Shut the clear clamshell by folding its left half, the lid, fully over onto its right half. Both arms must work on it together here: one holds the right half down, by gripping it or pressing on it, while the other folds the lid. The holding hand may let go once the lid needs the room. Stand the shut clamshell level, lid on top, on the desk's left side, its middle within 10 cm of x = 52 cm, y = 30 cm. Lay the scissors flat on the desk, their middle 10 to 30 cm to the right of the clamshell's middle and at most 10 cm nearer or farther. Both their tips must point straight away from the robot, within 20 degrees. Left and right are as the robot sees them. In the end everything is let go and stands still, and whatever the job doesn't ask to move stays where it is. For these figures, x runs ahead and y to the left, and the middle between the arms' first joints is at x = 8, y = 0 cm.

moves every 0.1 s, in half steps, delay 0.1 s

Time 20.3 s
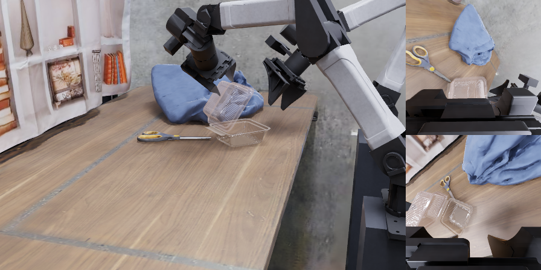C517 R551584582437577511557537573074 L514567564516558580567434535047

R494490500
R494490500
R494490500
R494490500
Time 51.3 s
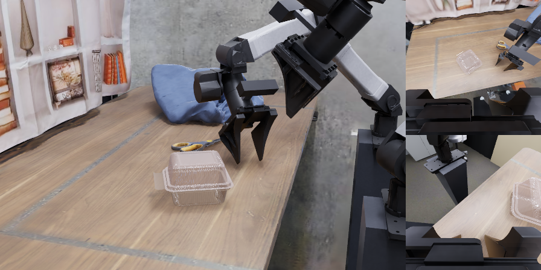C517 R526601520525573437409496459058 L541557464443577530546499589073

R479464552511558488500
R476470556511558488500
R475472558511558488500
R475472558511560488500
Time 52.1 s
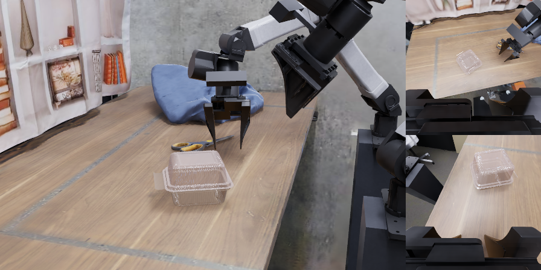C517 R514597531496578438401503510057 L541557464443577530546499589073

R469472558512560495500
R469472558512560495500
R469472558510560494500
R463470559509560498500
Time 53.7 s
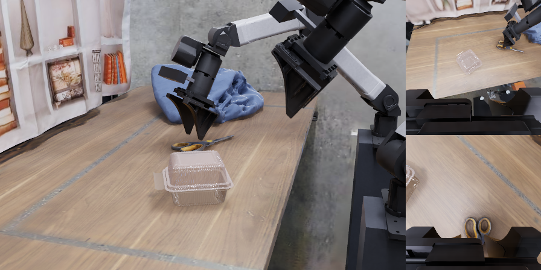C517 R494596553460589476449501586057 L541557464443577530546499589073

R486502532503524497500
R486502532502524499500
R482504532504524499500
R486502532504522499500
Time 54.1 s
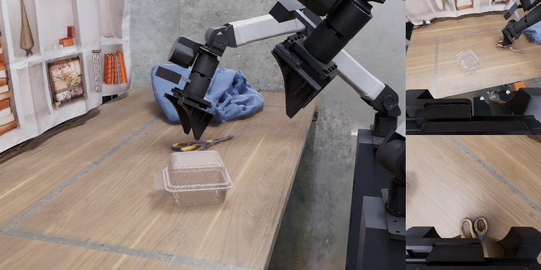C517 R493597555460589480456500590057 L541557464443577530546499589073

R489502526502518500500
R495500521500512500500
R495500519500510500500
R495500519500508500500
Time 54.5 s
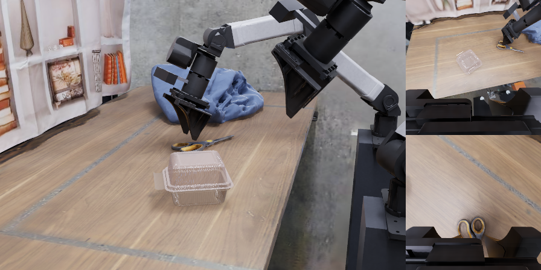C517 R492597556459590483461499592057 L541557464443577530546499589073

R495498519500508500500
R496500517500506500500
R498500510
hold
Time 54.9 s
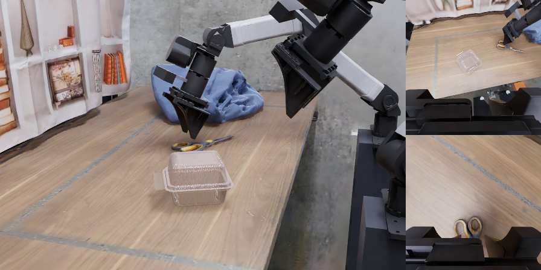C517 R491597558459590485464499593057 L541557464443577530546499589073

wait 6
R505514497500500498500
R507524498501500494500
R508528500501500494500
R510534502502500492500
R510530502501500494500
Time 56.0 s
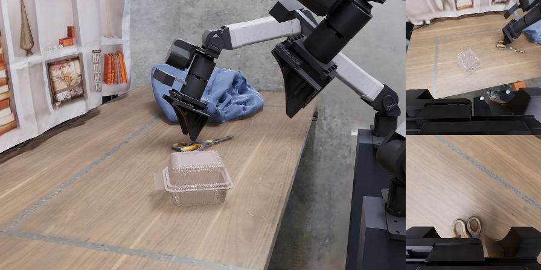C517 R491599559460590485465500593057 L541557464443577530546499589073

R508528500501500494500
R510532501502500492500
R510530501502500492500
R510530501502500492500
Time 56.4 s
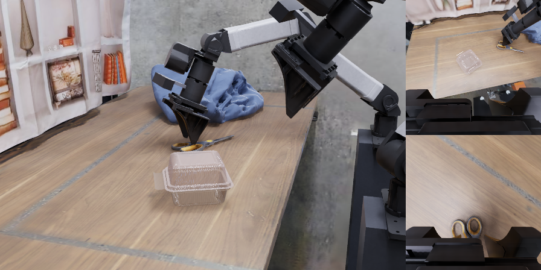C517 R491602559461591485465500593057 L541557464443577530546499589073

R508522500
R506514501
R506510501
R506510501
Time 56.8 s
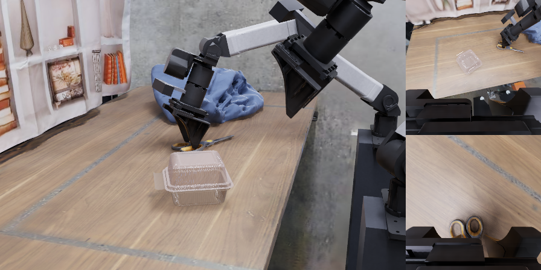C517 R492604559463592486465500594057 L541557464443577530546499589073

R506510500
R506510500
R506510501
R508510502
R508508502
R506504500
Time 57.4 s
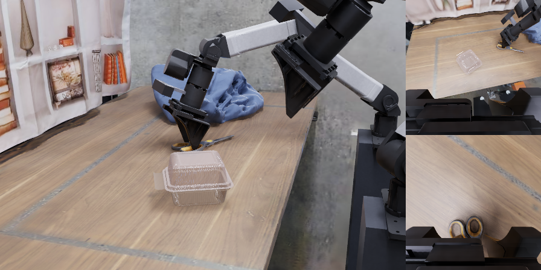C517 R492605559463592486465500594057 L541557464443577530546499589073

R504502501
hold
hold
R502500500500500500460
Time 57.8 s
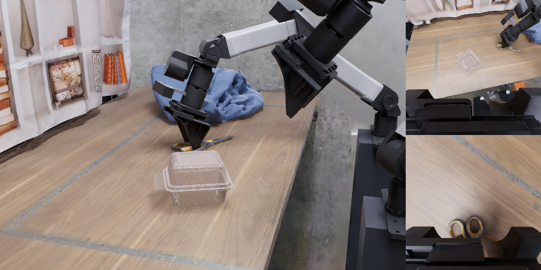C517 R492605559464592486465500594057 L541557464443577530546499589073

R502500499500500500460
R504500499500500498460
R504500499499500498460
R504500499499498498460
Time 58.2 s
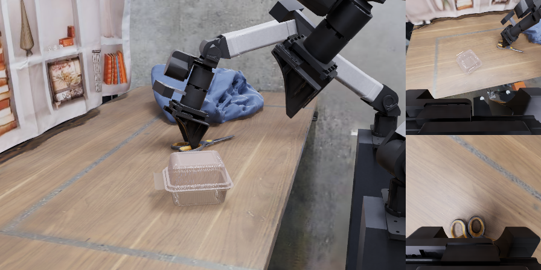C517 R492605559463592487465500594042 L541557464443577530546499589073

R504500499499498498460
R502496499
R502492499500500500490
R494476499499500504490
R496466499499500506490
R494464499498500508490
R492466500498500508490
R490466499498500508490
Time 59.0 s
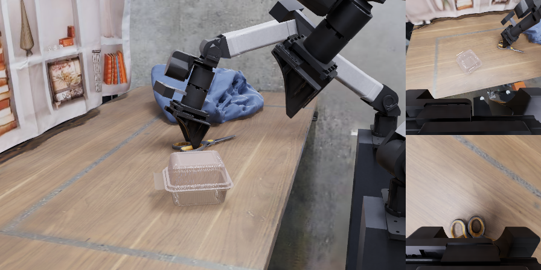C517 R493605559465593487465500594042 L541557464443577530546499589073

R490466498498500508490
R488466497498500508490
R488466497498500508490
R488466497498500510490
R486468497498500510490
R486468497498500510490
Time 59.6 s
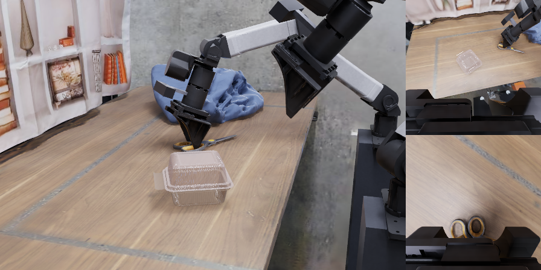C517 R494605559465593487465500594042 L541557464443577530546499589073

R488476497498500508490
R490486498
R492494498
R494496499
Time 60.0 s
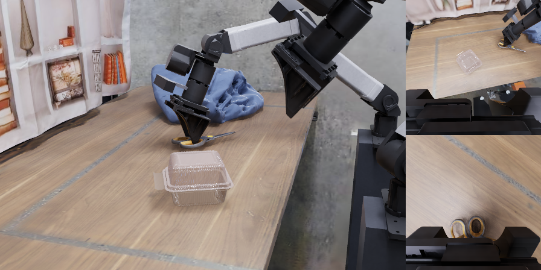C517 R493602559462592486465500594042 L541557464443577530546499589073

R494496499
R496496499
R497496497
hold
hold
